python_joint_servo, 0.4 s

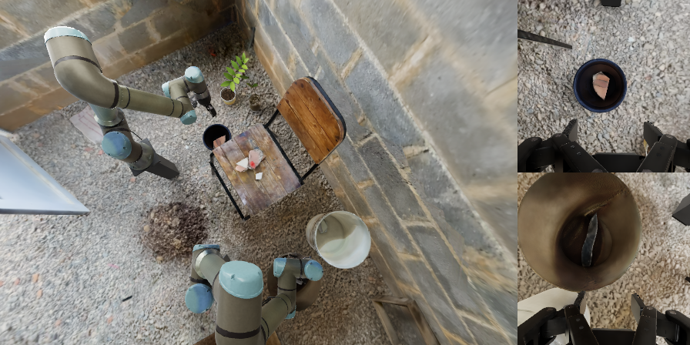R joints 54 -64 128 -152 -93 -68, 424 -550 369, -8 -1 -100, -53 85 3, 62. L joints 81 -70 127 -146 -95 -13, 464 429 419, -3 -7 -100, -9 99 -7, 86. Camera 387 -241 1620, 10 16 -98, 84 -54 -1
right.servo_j([0.941, -1.121, 2.243, -2.656, -1.630, -1.184])
right.gripper.move(0.062)
left.servo_j([1.420, -1.230, 2.216, -2.546, -1.658, -0.227])
left.gripper.move(0.086)

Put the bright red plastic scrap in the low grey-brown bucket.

right.servo_j([0.979, -1.269, 2.296, -2.552, -1.630, -1.180])
right.gripper.move(0.063)
left.gripper.move(0.087)
